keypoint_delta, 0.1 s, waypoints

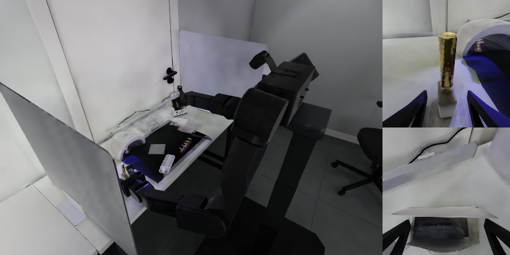R -78 684 1281, -37 68 63, 86 -1 51, 99. L -299 729 661, -67 21 71, 72 0 69, 54. Camera 760, 0 56 83, 100 0 0

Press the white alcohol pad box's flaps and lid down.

R498501498497500498504500502 L499500501504501504497501499
